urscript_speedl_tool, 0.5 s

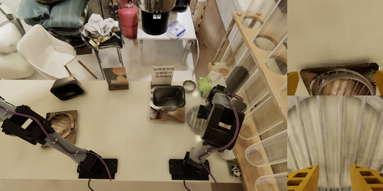R 320 877 369, -1 100 -1, 93 0 -37, 36. L -636 792 318, -4 100 0, 3 0 100, 92. Camera 905, -2 86 52, 100 2 0

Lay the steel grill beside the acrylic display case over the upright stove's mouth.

speedl(in_tool([0.000, -0.001, 0.015, 0.00, 0.00, 0.00]), a=5) # right
rq_move(155) # right
speedl(in_tool([0.034, 0.001, 0.025, 0.00, 0.03, -0.06]), a=5) # left
rq_move(1) # left
